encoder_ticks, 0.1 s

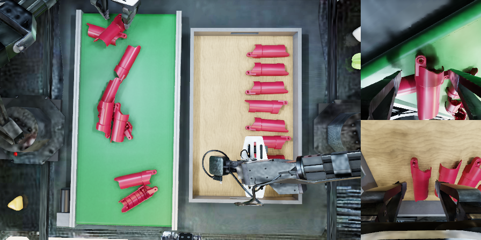R joints 13 6 27 4 72 11, -81 -199 65, 0 -28 -96, 100 1 0, 47. L joints 57 34 -13 -11 90 -4, 318 208 61, -41 6 -91, -46 -88 15, 61. Camera 10 -1 885, 3 3 -100, 2 -100 -3
2192,2112,2359,2093,2866,2178,47,2697,2437,1900,1926,3077,2008,61

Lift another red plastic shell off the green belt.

2185,2085,2314,2084,2908,2155,59,2684,2423,1936,1920,3047,2012,60
